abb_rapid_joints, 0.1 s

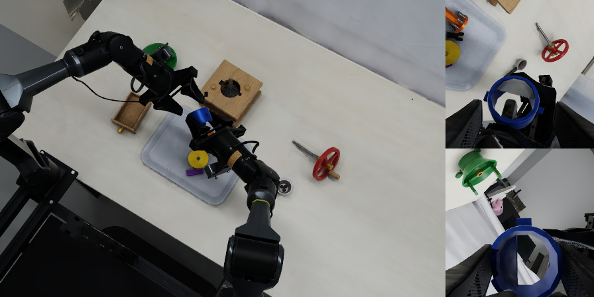R joints 22 96 -42 -65 -57 -108, 300 2 222, 30 93 -20, -73 36 58, 54. L joints -24 93 -75 -42 58 -42, 308 39 255, 12 -67 -73, 55 -57 61, 62. Camera -31 -272 1307, 26 17 -95, 54 -84 0
T_ROB_R: MoveAbsJ [22.3,96.3,-42.2,-64.5,-56.8,-108.0], vmax, fine, tool0;
T_ROB_R: g_MoveTo 53.7;
T_ROB_L: MoveAbsJ [-23.9,92.5,-74.9,-42.2,58.0,-42.4], vmax, fine, tool0;
T_ROB_L: g_MoveTo 62.3;

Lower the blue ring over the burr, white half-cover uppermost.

T_ROB_R: g_MoveTo 41.3;
T_ROB_L: MoveAbsJ [-25.2,94.1,-73.5,-43.6,55.6,-41.7], vmax, fine, tool0;
T_ROB_L: g_MoveTo 63.5;
